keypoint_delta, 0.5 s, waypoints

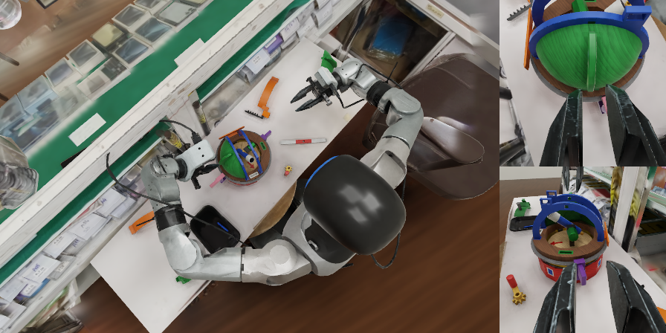R 125 760 360, -86 17 -49, -50 0 87, 20. L -97 772 201, 62 72 31, 45 -1 -89, 15. Camera 919, 0 97 24, 100 0 0

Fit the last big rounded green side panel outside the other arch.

R519501507495511506493514526 L499500499498499505502499497
